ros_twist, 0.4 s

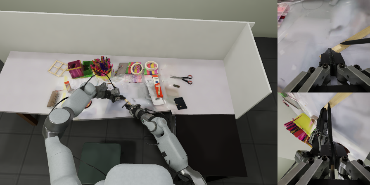R 575 86 75, 58 68 -45, -75 24 -61, 8. L 655 103 12, 20 -69 -70, -96 -27 -1, 0. Camera 37 10 1233, 48 0 -88, 4 -100 2

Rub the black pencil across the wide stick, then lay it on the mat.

right_twist: {linear: {x: -0.012, y: 0.014, z: 0.000}, angular: {x: 0.00, y: 0.00, z: 0.00}}
right_gripper: {position: 0.000}
left_twist: {linear: {x: 0.000, y: 0.000, z: 0.000}, angular: {x: 0.00, y: 0.00, z: 0.00}}
left_gripper: {position: 0.000}
